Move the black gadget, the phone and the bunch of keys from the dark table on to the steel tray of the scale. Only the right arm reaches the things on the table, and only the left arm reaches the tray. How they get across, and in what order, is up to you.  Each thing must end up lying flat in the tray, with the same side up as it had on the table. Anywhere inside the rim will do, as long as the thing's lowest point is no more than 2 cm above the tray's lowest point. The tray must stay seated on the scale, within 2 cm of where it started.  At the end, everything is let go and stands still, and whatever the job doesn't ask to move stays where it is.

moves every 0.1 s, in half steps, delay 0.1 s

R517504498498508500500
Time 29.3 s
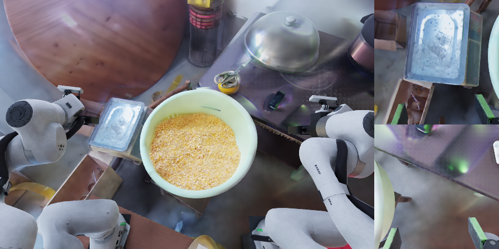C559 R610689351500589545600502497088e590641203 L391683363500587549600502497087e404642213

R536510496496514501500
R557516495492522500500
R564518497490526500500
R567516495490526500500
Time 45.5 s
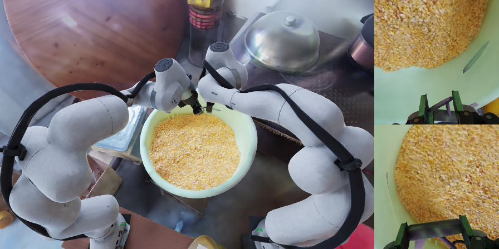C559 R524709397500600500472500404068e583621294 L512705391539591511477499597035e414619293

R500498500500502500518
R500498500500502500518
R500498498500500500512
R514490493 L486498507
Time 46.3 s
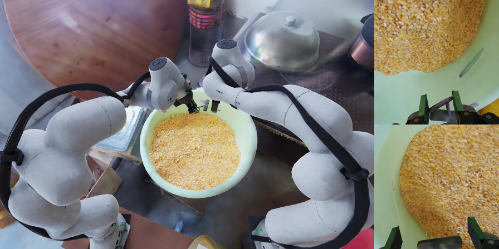C559 R531704395500600501472501404086e584619289 L505705393539591510477499597035e414618290

R564502490500496502500 L443504507500508498490
R566510491 L443506505500508498490
R565508493500496502500 L441508507502508500490
R562506492 L444506503502506500490
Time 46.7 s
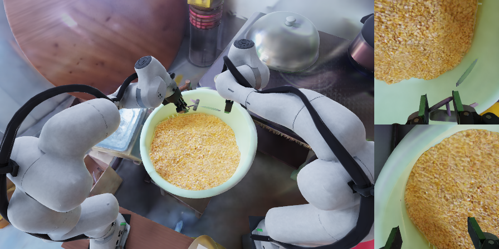C559 R546704394500600500474500403086e586617283 L493707395540591509482499598035e414617286

R563506494500496502500 L443504505500506498490
R565506493 L441506505500508498490
R565506493502498500500 L441506507500508500490
R563508494500496500500 L443506505500506500490
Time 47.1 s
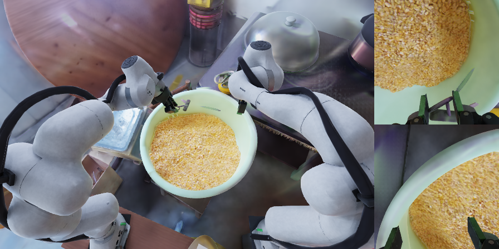C559 R560705393500600500476500403086e587616278 L481708396541591507486498599035e414617283

R563508494 L443506505500508498490
R565508495500496502500 L443506505500508498490
R565508493 L441506505500506500490
R563508492501496502500 L443504505500508500490
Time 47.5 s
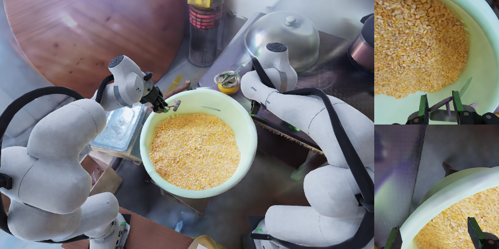C559 R574707392501600500479500402086e588615276 L469709397542591506491498600035e413616282

R563506494 L443506505502508500490
R563506494500498500500 L441506507500506498490
R565506495500496500500 L441508505500506498490
R565508495 L444506503500508498490
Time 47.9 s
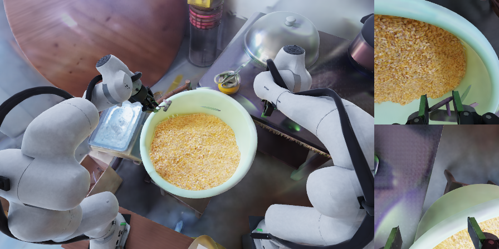C559 R588708391500600500481500402086e590615274 L457711398542591504496497600035e411616282

R567508495500496500500 L443506505500508500490
R565508495 L443508505500508500490
R564506497500496500500 L441512507500508500490
R566508497 L443514507500508500490
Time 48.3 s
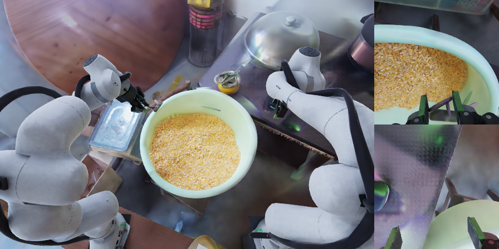C559 R602710390500600500484500401086e591615274 L445712399543590503501497600035e409616283

R566508497501496502500 L445516508500508500490
R564508497 L445516508500506500490
R565508495500496500500 L445520508500506498490
R563508496 L445522508500508500490
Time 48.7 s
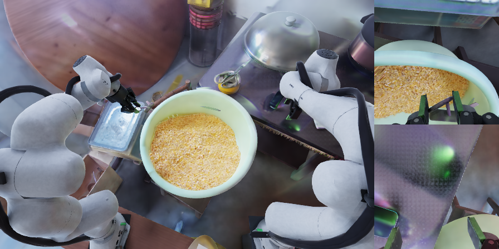C559 R615711389500600500486500401086e593615274 L434715400543590501505497600035e407616286

R566508499500498500500 L447524508500508500490
R568508500500496500500 L449526508500508500490
R566508497 L449528507500506498490
R564508497500496500500 L449530507500506500490
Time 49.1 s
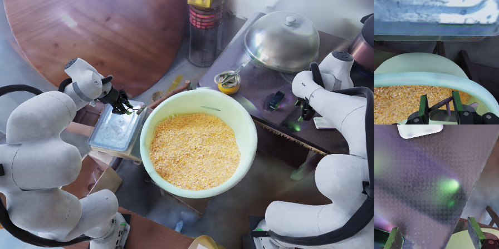C559 R630713388500600500489500401086e596615277 L422720402544590499510496599035e403617291

R566506497 L449532507500506500490
R568508500500496502500 L451534507500506500490
R566508499 L451536507500506500490
R566508499500496500500 L453536507500506500490
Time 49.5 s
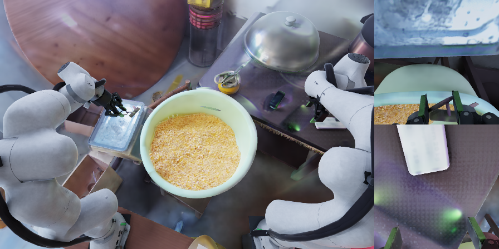C559 R644714387500600500491500400086e600616280 L412727403544590498514496599035e398619296

R564506497 L455536508500506500490
R566506497500496500500 L451538507500506500490
R566508497 L451538507502508500490
R568508500500496500500 L453536507502508500490
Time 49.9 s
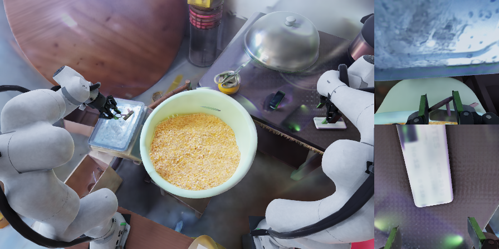C559 R658716386500600500494500400086e604617283 L402735404545589496518495598035e393621301

R566506499 L453536507
R556504499 L451536507500506500490
R543504500500498502500 L455534506500506500490
R522504501 L472522506
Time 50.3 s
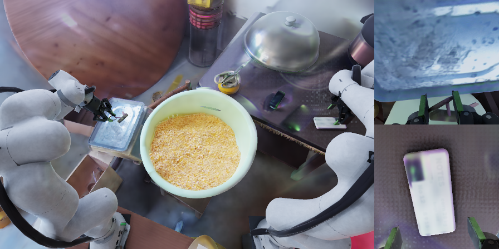C559 R671717385501600500496500400086e608619287 L393742405545589495522495597035e389623306

R514502503 L478518505500504500490
R508500500 L479516503
R506500499 L477518503
R510500500 L483514502500502500490
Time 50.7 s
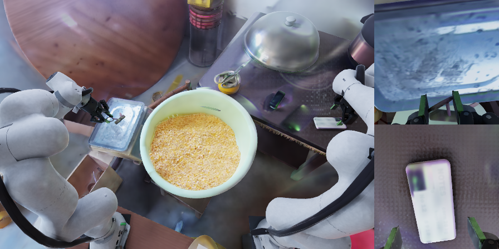C559 R675718385500600500496500400086e609620289 L388745405545589494523495597035e386625309

R512502503 L487510503
R508500502 L491508502
R504502501 L489510502500502500490
R504500501500498500500 L489510502
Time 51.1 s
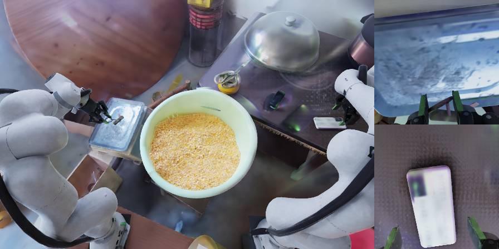C559 R677718385500600500496500400086e610620290 L386747405545589494524495597035e384626310

R506500501 L487510503
R508500502 L487510503500504500490
R510502500 L487510503
R506502499 L492508500
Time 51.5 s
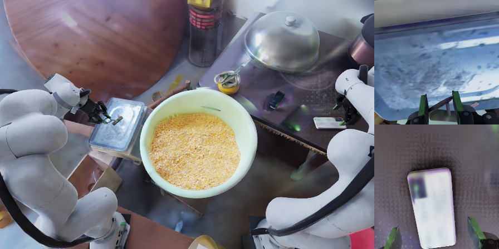C559 R678718384500600500497500400086e610620290 L384749406545589494525494597035e383627311

R502500500 L496504501
hold
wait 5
R504512501 L500512500
R508524500 L500524500
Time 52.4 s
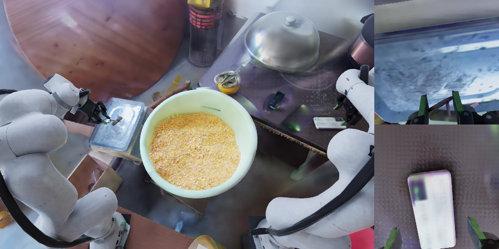C559 R678718384500600500497500400086e611621290 L383750406545589493526495596035e382628312

R512542501502502500500 L497540503
R511550498 L497546503
R506542499 L498538501
R502530500 L498526501
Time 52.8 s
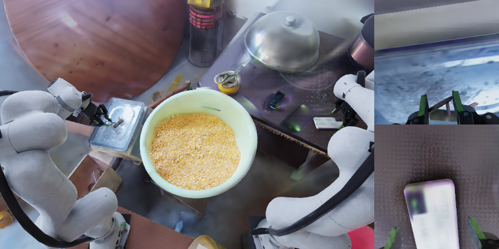C559 R680726384500600500496500400086e612622293 L383757406545589493526495596035e381630315

R500520502 L498516501
R500520500 L498516500
R502512500500500500460 L500510500500500500517
R502502500500500500460 L500504500500500500517
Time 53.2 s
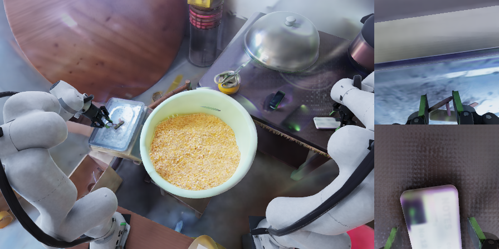C559 R680731384500600500496500400084e613623294 L383761406545589493526495596035e380632317

R500496500500500500460 L500500500500500500517
R500498500500500500460 L500500500500500500511
R500480500500500500460 L494488501
R500462500500500500460 L487478501
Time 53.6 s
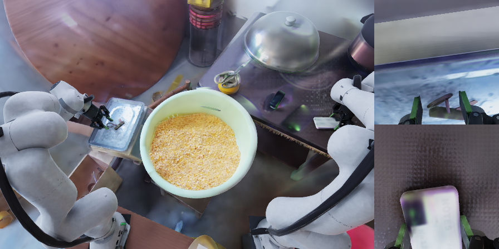C559 R680731384500600500496500400066e613622294 L383761406545589493526495596052e380632317

R488430499500500500460 L483456502
R476416498 L484444500
R457438500 L511440496500498502535
R449470500 L539446493500496502535
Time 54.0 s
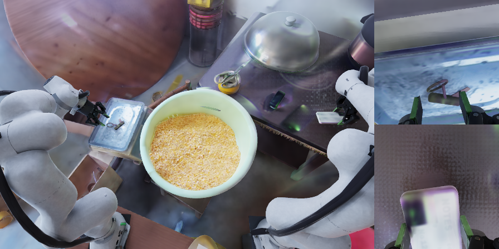C559 R677717385500600500496500400066e610620290 L380752407545589493526495596053e381630314

R461496501 L543466494500496500533
R463494501 L541470493500496500524
R454492502500498498490 L545470492500496500515
R452496501 L549468493500496502507
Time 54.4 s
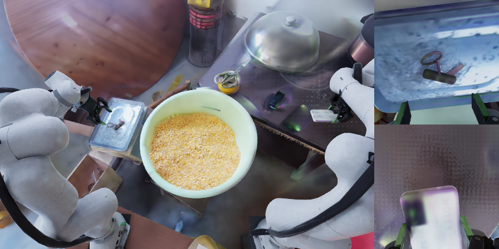C559 R669715385500600500496500400066e607619287 L387745406545589494524495597081e385626310

R454496502 L547466493
R457496500 L547468493500494500500
R459496501 L545472492
R456496502 L547468491
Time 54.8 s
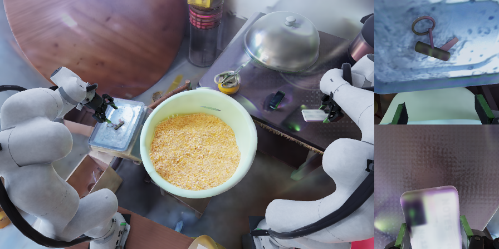C559 R657715386500600500497500400066e603617283 L399737405544590495521495598087e392622304

R455496500 L547468493500496500500
R454496502500498500490 L546470495
R454494502 L545468490500496502500
R456496502 L549468491498494500500
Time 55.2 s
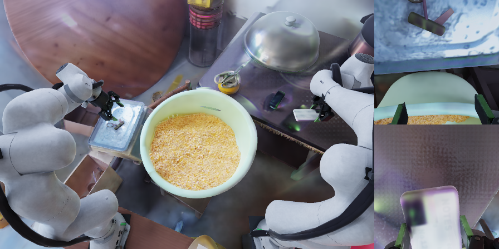C559 R648714386500600500498500400066e600616280 L408730404544590496519495598087e396620299

R454496502 L547470493
R451494501 L545470492500496500500
R451494501 L547468493500494500500
R456498502 L543472494
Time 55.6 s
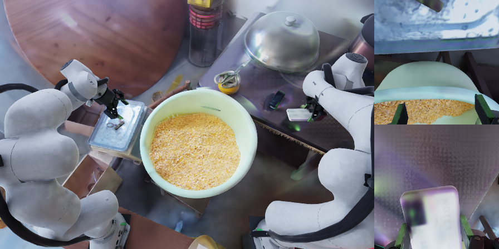C559 R638714386500600500498500400066e598615278 L418724402544590496516496599087e400618294

R452496503500498498490 L537476492
R448496502 L532480493498496500500
R427494505 L546472495
R430494502 L547468493500496502500
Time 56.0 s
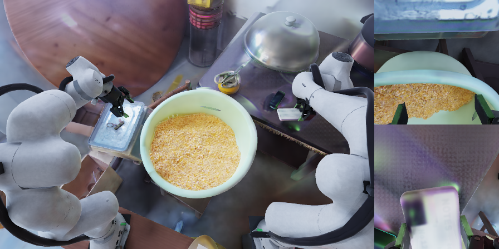C559 R626713387500600499500499400066e596615276 L426718401544590497514496599087e403617291

R438494502502498500490 L543474492
R432496502 L545478492498496500500
R431494504 L547478493
R433496505 L545476494500496500500
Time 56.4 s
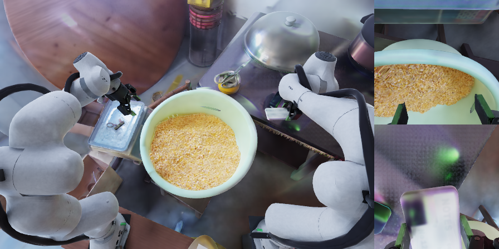C559 R612713388500600500501500400066e593615274 L436713400543590497512497599087e406616287

R433496505 L545478494500494502500
R432494502 L547480493
R430494502500498500490 L548482495500496500500
R430494502 L548484495
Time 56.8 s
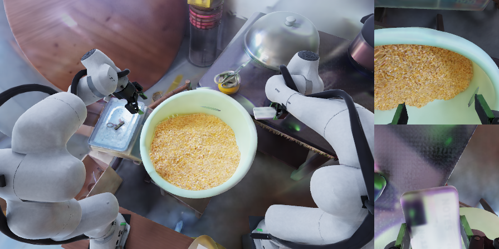C559 R598712389500600500501500400066e591615273 L446708399543590498509498600087e408616284

R434494503 L548484495500496500500
R433494505 L549486493500494502500
R431494504 L551486493
R431496506500498500490 L548488495500496502500
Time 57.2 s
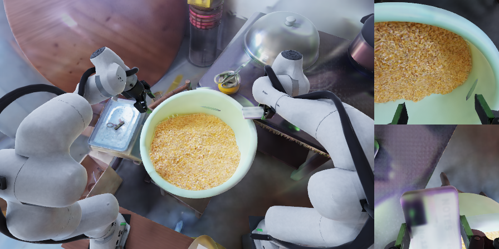C559 R583711389500600500502500400066e590615273 L456705397542591499507498600087e410616283

R433494507 L548488495
R433494507 L548490495500496500500
R433494505 L548492495500494500500
R431496504500498500490 L550492497
